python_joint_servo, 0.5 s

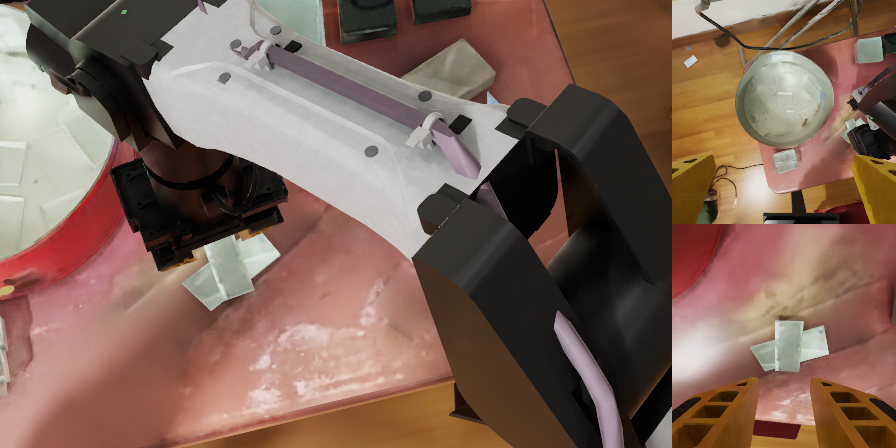R joints 49 124 103 -69 0 26, 273 85 63, -1 0 -100, 39 -92 0, 34. L joints 12 77 98 -84 6 11, 274 271 308, 47 0 -88, 0 -100 0, 94. Camera 0 0 701, 40 -1 -91, 0 -100 1
right.servo_j([0.853, 2.168, 1.796, -1.212, 0.005, 0.452])
right.gripper.move(0.034)
left.servo_j([0.216, 1.342, 1.714, -1.467, 0.112, 0.199])
left.gripper.move(0.094)

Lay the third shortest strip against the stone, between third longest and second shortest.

right.servo_j([0.844, 2.176, 1.801, -1.216, 0.012, 0.471])
right.gripper.move(0.033)
